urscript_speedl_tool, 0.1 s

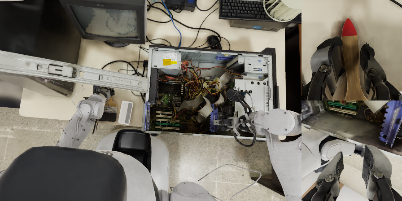R 282 751 8, -50 87 2, 86 50 -5, 27. L -225 1005 211, 16 79 59, 99 -10 -14, 24. Camera 1025, 1 99 13, 100 -1 0

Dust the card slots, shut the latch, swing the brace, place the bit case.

speedl(in_tool([0.000, 0.000, 0.000, 0.00, 0.00, 0.00]), a=5) # right
rq_move(199) # right
speedl(in_tool([-0.013, -0.004, -0.013, 0.00, 0.00, 0.00]), a=5) # left
rq_move(255) # left
